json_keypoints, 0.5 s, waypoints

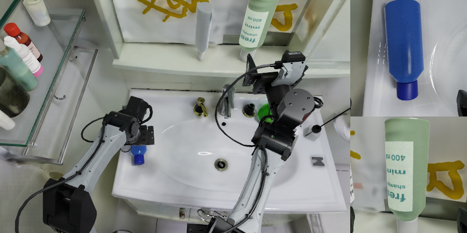R 374 -375 474, 98 -5 18, -5 -100 0, 97. L 362 38 142, 28 5 -96, -6 -100 -7, 98. Camera -33 -81 940, 50 -5 -86, -15 -99 -4
{"right": {"points": [256.6, -368.4, 452.7, 377.7, -316.2, 474.2, 371.3, -433.4, 474.1]}, "left": {"points": [328.7, 32.8, 256.8, 358.8, -20.4, 137.8, 365.5, 97.3, 145.6]}}

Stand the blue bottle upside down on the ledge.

{"right": {"points": [257.2, -368.9, 452.9, 378.4, -316.6, 474.5, 371.8, -434.5, 474.4]}, "left": {"points": [340.8, 28.2, 234.1, 370.6, -21.9, 113.7, 374.0, 95.8, 123.6]}}
